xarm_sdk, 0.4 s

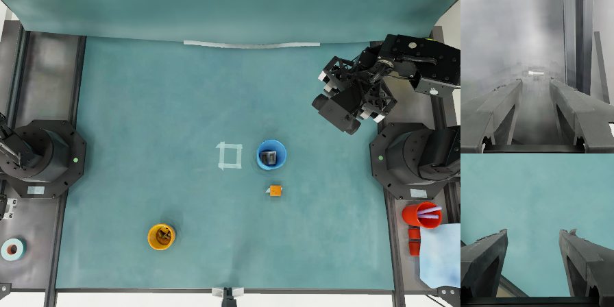R 107 -256 155, -2 -1 -100, 65 76 -2, 40. L -121 558 37, -1 2 -100, 10 100 2, 21. Camera -146 3 788, 21 -1 -98, 1 -100 1
right.set_servo_cartesian([106.6, -256.4, 154.7, -179.0, -0.4, 139.4])
right.set_gripper_position(515)
left.set_servo_cartesian([-121.2, 557.7, 37.3, 178.8, -0.5, 174.4])
left.set_gripper_position(266)

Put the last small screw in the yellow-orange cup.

right.set_gripper_position(516)
left.set_servo_cartesian([-115.6, 554.8, 10.5, 179.7, 0.8, 174.3])
left.set_gripper_position(284)
